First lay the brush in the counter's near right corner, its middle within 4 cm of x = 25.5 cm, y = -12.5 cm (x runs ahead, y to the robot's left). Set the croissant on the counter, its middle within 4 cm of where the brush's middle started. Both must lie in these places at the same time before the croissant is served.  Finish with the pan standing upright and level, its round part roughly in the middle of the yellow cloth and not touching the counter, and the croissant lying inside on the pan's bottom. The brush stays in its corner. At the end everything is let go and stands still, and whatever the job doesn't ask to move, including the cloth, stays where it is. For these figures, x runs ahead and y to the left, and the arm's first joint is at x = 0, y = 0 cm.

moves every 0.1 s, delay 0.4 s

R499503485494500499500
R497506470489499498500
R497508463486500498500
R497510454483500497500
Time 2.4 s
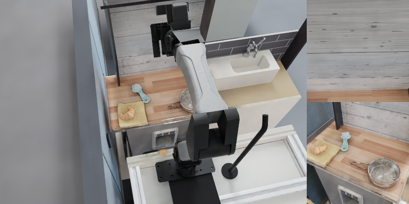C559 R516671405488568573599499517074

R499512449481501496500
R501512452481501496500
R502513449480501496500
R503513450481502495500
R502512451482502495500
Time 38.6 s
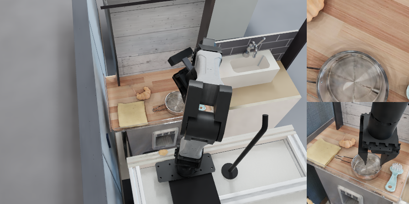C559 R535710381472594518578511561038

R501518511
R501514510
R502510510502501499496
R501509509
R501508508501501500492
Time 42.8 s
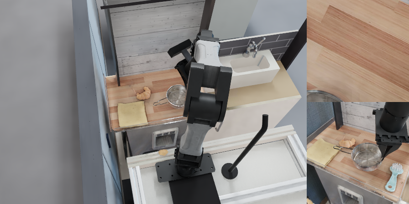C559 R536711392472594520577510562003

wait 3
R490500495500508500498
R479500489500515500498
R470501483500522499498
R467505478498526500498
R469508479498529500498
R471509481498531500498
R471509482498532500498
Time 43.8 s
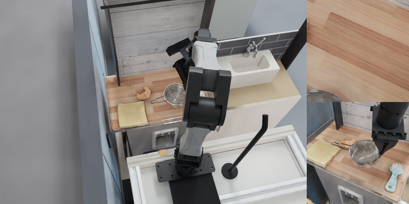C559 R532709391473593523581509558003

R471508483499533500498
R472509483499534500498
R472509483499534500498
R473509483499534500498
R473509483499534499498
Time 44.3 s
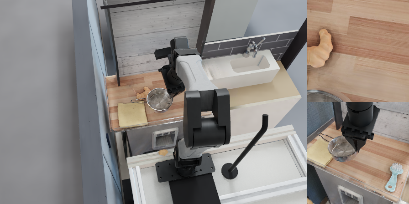C559 R518709382481594529594509533003

R474509482499534499498
R475510481498535499498
R480515481498534499498
R486519484498531498498
R494520489498525497498
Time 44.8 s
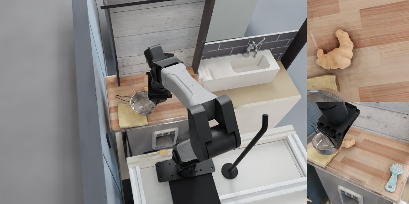C559 R503708376490593534600510502003

R501525492497517496498
R506527494497511496498
R506527495498507496498
R504524497499504497498
R501521499500502498498
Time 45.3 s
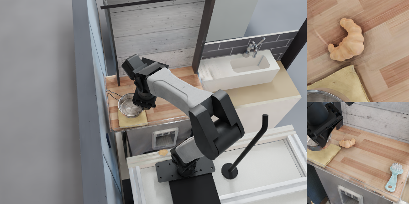C559 R493710370500593536595512470003

R501520500
R501521500
R501521499
R502518499
R502515499
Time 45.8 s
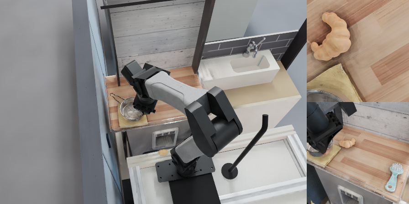C559 R494715369503594534593510465003

R502512499
R503512498
R504512497499501497498
R504512497498501497498
R503511497498501498498
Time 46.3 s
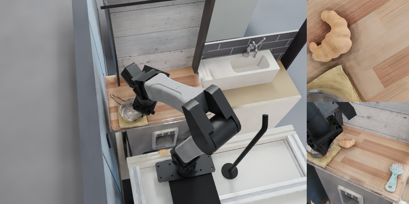C559 R494718370503594535593510465003

R502506499
R501502500
hold
hold
hold
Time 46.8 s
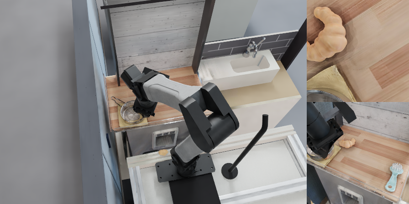C559 R494720369505594533593508465003

R501500500500500500520
R501500500500500500520
R500500500500500500517
hold
hold
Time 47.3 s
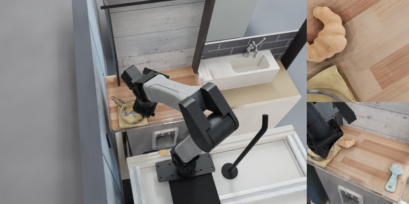C559 R494721369505594534593508465004

hold
hold
hold
R500481502
R500462504
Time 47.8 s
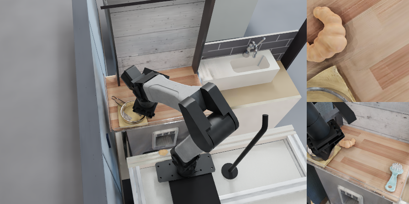C559 R494721369505594534593508465022

R498458511498512498500
R497461518497524498500
R501477521493535495538
R506491519489541493538
R508497509491531493526
R507497502495520496500
R507496496498510498500
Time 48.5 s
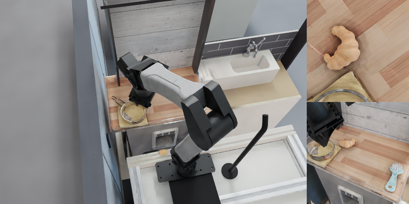C559 R491709374508594533588509454028

R505495498498505499500
R503495500499503499500
R501495501
R500496502
R500498502
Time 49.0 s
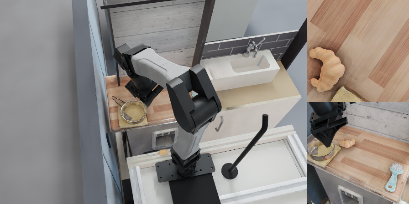C559 R493709378522595521571499430060

hold
hold
hold
hold
hold
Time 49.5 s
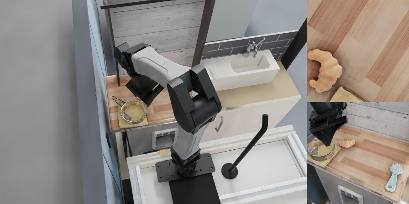C559 R493708378523595520570499428060

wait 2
R501504515504504502500
R503509530507509503500
R503509531508509504500
R501514536510511505500
R500516539512512506500
R499514530510509505500
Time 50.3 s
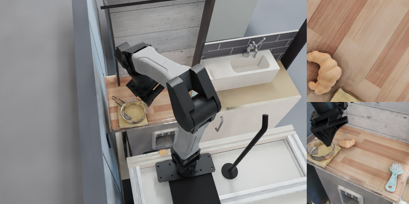C559 R494708379523595520568499427060

R500523520507506503500
R499529511504503502500
R500532505
R500530502
R499521502
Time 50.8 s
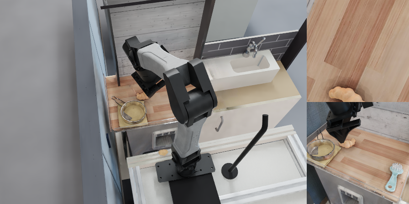C559 R495712392522594527557510419060

R498515502
R499512501
R500512498
R501511496499500500495
R502510496499500500495
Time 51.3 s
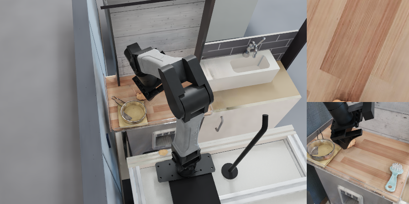C559 R495721394521593529556512418060

R502508495499500500495
R502507495
R502507494
R502507494
R502506495
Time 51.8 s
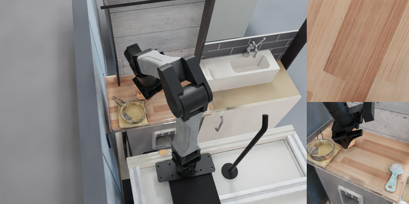C559 R495723395521593530556514418054

R500503498
hold
hold
hold
hold
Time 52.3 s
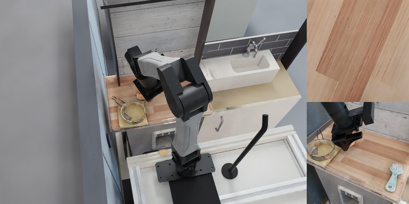C559 R496724394521593529556512418052

hold
R500500499499500500460
R500500499499500500460
R500500499499500500461
R500500499499500500476
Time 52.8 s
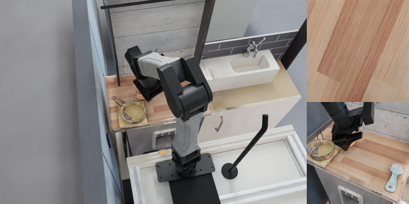C559 R495724394521593529556513418052

R500500499499500500477
R500500499499500500477
hold
R500488499
R500475499
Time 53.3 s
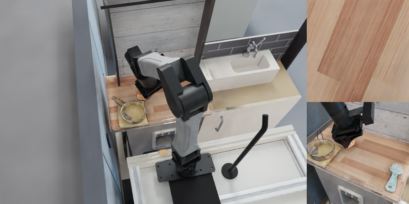C559 R495724394521593529556513418024

R499463498
R497454500
R495450495503500501490
R493449488503500501490
R495463488
R497477490
R500487495
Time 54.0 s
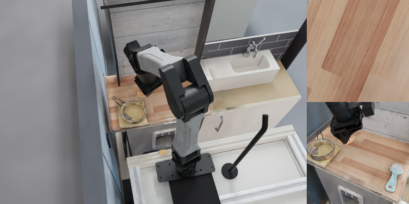C559 R495717394522594527556510418024

R500491498
R498490500503499501490
R497490502504499501490
R497490502504499501490
R498492502503499501490
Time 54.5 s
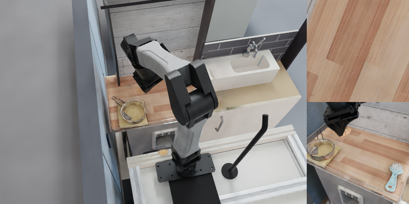C559 R495708391522594526555510417024

R499495503
R500498503
R500499502
hold
hold
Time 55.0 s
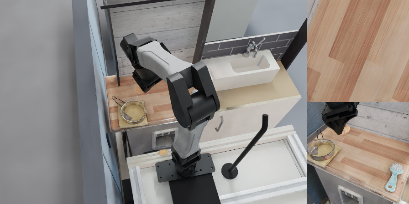C559 R494706390521594528556512418024

R495497487499496499490
R489493474498492498490
R485491465497489497490
R486492459496489497490
R489495456495489496490
R492498459495491495490
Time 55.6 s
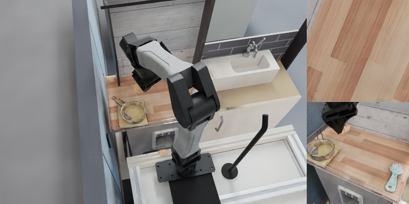C559 R493705390521593529557512419024

R497512468495494496490
R503525479495498496490
R507536488496501496490
R505539494498501498490
R501537499
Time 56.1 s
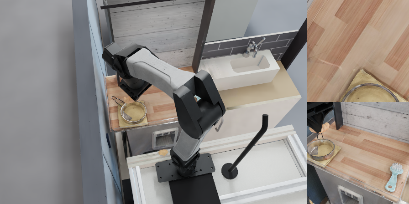C559 R484700376517593531571511431024

R498535501
R497531502
R498524502
R499522500
R500520499
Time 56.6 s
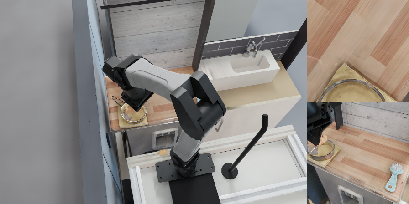C559 R486710371519594528573506431024

R502522498
R503523497498501498490
R503522497498501498490
R503522497498501498490
R503520496
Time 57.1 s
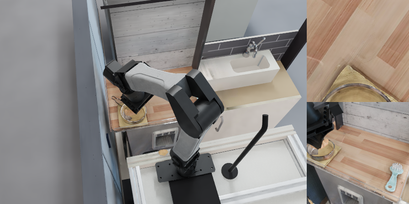C559 R485715372518594530572509431024

R503517496498501498490
R504514496498501498490
R504513496498501498490
R504513495497500498490
R504513495497500498490
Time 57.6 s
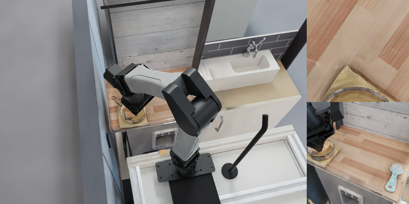C559 R485719372518594530572508431024

R504511495497500498490
R502506497
R500502499
hold
hold
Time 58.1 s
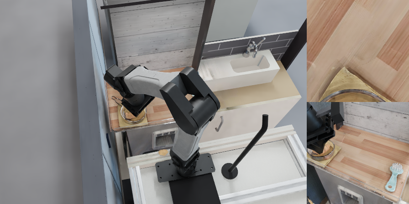C559 R486721372519594529572507431024

hold
hold
R500500499500500500514
R500500499500500500509
R500500499500500500509
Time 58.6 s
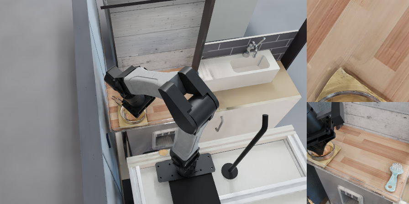C559 R486722372520594529572506431024

hold
hold
hold
hold
R500481499
R500462500
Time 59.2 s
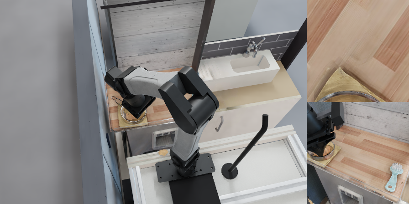C559 R486722372520594528572506431031

R499444494498500501500
R497432491497500503500
R500434472490500504529
R506441454483500504529
R509461458484500501517
R509477469488500500500
R507489483493500499500
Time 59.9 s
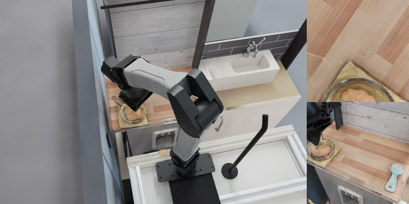C559 R484705371516595528572508431043

R504492491496500500500
R501492496
R500492498
R499493500
R499494502
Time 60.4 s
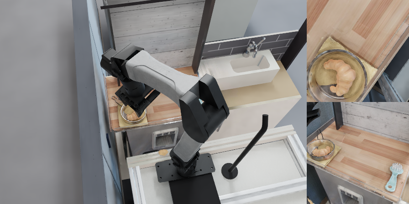C559 R486697361516598514572498431061

R499496502
R500497501
hold
hold
hold
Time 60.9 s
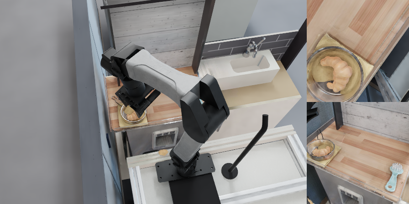C559 R486695360516598513572498431061

hold
hold
hold
hold
hold
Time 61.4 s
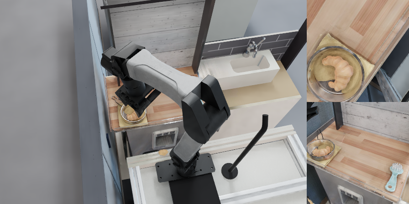C559 R486695360515598514572499431061

hold
hold
hold
hold
hold
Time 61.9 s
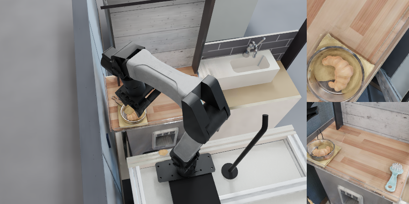C559 R486695360515598514572499431061

hold
hold
hold
hold
hold
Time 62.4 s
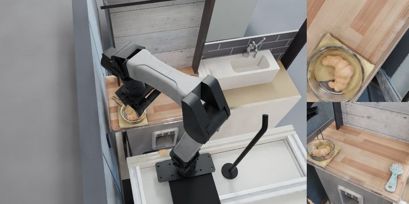C559 R486695360515598514572499431061

done
